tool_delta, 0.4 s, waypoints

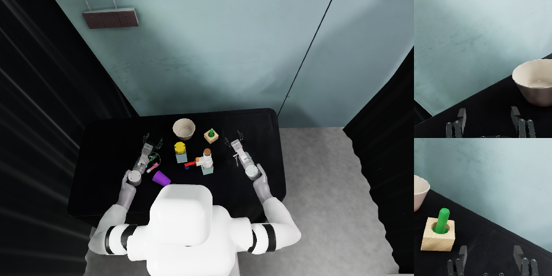R 152 1195 678, -33 18 93, 84 -39 38, 72. L -288 1191 662, 26 12 96, 92 29 -28, 72. Camera 1296, 1 87 49, 100 -1 0

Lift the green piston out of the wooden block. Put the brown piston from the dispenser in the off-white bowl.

R510472513510501515463 L536517490483501499500
